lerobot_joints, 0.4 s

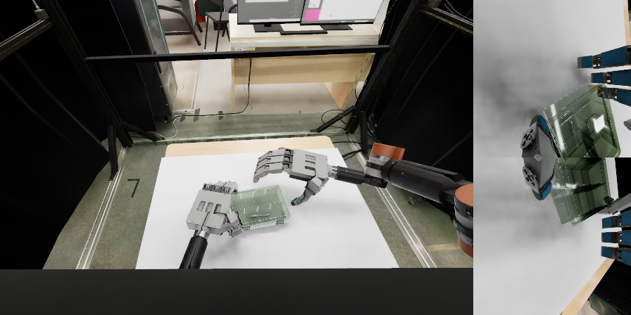R joints 156 -75 -25 30 -143 -68 50, 516 -171 44, -3 17 -99, -74 -66 -9, 126, tips -103 -38 148, -154 -188 135, -125 -205 133, -96 -222 131. L joints -90 -104 -26 65 -82 53 -103, 415 26 30, -3 -7 -100, 95 31 -5, 102, tips -102 38 147, -145 186 137, -106 187 141, -54 161 135. Torso joints 453. Base. Head 0 50. Camera 129 -1 701, 64 1 -77, 0 -100 -1
{"right_j1.pos": 156.5, "right_j2.pos": -74.8, "right_j3.pos": -24.7, "right_j4.pos": 30.5, "right_j5.pos": -143.5, "right_j6.pos": -67.7, "right_j7.pos": 49.7, "right_grip.pos": 89, "right_thumb_x.pos": -102.7, "right_thumb_y.pos": -38.5, "right_thumb_z.pos": 148.4, "right_index_x.pos": -154.0, "right_index_y.pos": -187.7, "right_index_z.pos": 135.1, "right_middle_x.pos": -124.8, "right_middle_y.pos": -205.1, "right_middle_z.pos": 132.9, "right_ring_x.pos": -95.7, "right_ring_y.pos": -222.5, "right_ring_z.pos": 130.9, "left_j1.pos": -89.6, "left_j2.pos": -103.6, "left_j3.pos": -25.9, "left_j4.pos": 65.0, "left_j5.pos": -82.2, "left_j6.pos": 53.0, "left_j7.pos": -103.3, "left_grip.pos": 70, "left_thumb_x.pos": -102.1, "left_thumb_y.pos": 37.9, "left_thumb_z.pos": 146.7, "left_index_x.pos": -144.5, "left_index_y.pos": 185.9, "left_index_z.pos": 137.4, "left_middle_x.pos": -105.8, "left_middle_y.pos": 187.1, "left_middle_z.pos": 140.7, "left_ring_x.pos": -53.8, "left_ring_y.pos": 161.0, "left_ring_z.pos": 135.4, "t1.pos": 452.8, "forward.pos": 0.0, "left.pos": 0.0, "turn_left.pos": 0.0, "pan.pos": 0.0, "tilt.pos": 50.1}

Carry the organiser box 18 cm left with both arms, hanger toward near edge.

{"right_j1.pos": 154.4, "right_j2.pos": -77.7, "right_j3.pos": -23.4, "right_j4.pos": 23.8, "right_j5.pos": -145.7, "right_j6.pos": -70.8, "right_j7.pos": 51.7, "right_grip.pos": 90, "right_thumb_x.pos": -102.9, "right_thumb_y.pos": -38.5, "right_thumb_z.pos": 148.4, "right_index_x.pos": -153.9, "right_index_y.pos": -187.5, "right_index_z.pos": 135.2, "right_middle_x.pos": -124.7, "right_middle_y.pos": -204.9, "right_middle_z.pos": 133.0, "right_ring_x.pos": -95.5, "right_ring_y.pos": -222.2, "right_ring_z.pos": 131.1, "left_j1.pos": -89.6, "left_j2.pos": -103.6, "left_j3.pos": -25.9, "left_j4.pos": 65.1, "left_j5.pos": -82.2, "left_j6.pos": 53.0, "left_j7.pos": -103.3, "left_grip.pos": 65, "left_thumb_x.pos": -101.3, "left_thumb_y.pos": 37.8, "left_thumb_z.pos": 146.8, "left_index_x.pos": -144.6, "left_index_y.pos": 186.0, "left_index_z.pos": 137.4, "left_middle_x.pos": -105.9, "left_middle_y.pos": 187.3, "left_middle_z.pos": 140.6, "left_ring_x.pos": -54.3, "left_ring_y.pos": 161.7, "left_ring_z.pos": 135.6, "t1.pos": 452.8, "forward.pos": 0.0, "left.pos": 0.0, "turn_left.pos": 0.0, "pan.pos": 0.0, "tilt.pos": 50.1}
